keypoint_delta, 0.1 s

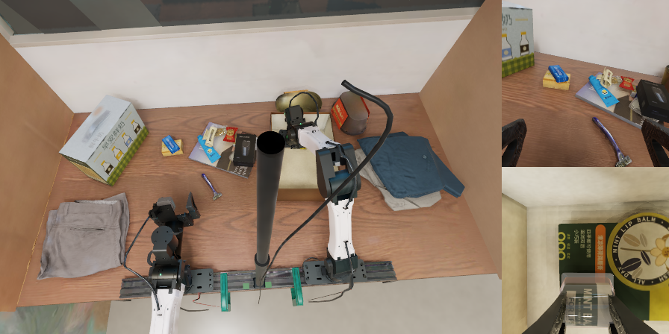R 137 964 630, -9 90 43, 99 11 -2, 30. L -253 835 328, -7 16 98, 98 -19 10, 94. Camera 1007, -1 88 47, 100 2 0

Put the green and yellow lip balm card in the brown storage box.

R499499501504500501495499502 L500500500
